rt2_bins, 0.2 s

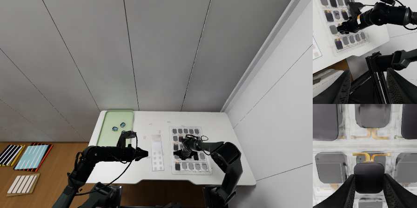R 237 -157 21, 0 0 -100, 1 -100 0, 34. L 136 106 366, 23 -77 -60, -25 -64 72, 41. Camera -78 52 977, 65 0 -76, 1 -100 1

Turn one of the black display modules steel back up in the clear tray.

0 134 131 146 131 118 130 197 133 110 139 112 142 118 154
